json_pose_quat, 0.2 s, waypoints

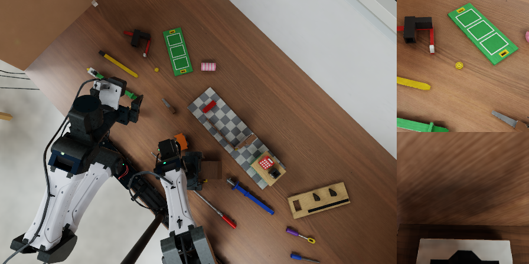R 210 16 16, 36 -36 -86, 70 72 0, 88. L 210 345 222, 73 35 -59, 43 -90 -1, 93. Camera 236 56 911, 7 8 -99, 72 -69 -1
{"right": {"position": [0.210, 0.016, 0.016], "rotation": [0.242, 0.363, 0.894, -0.101], "gripper": 0.088}, "left": {"position": [0.210, 0.345, 0.222], "rotation": [0.102, -0.871, -0.194, -0.440], "gripper": 0.093}}

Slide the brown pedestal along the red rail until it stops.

{"right": {"position": [0.210, 0.015, 0.016], "gripper": 0.048}, "left": {"rotation": [0.102, -0.871, -0.193, -0.440]}}
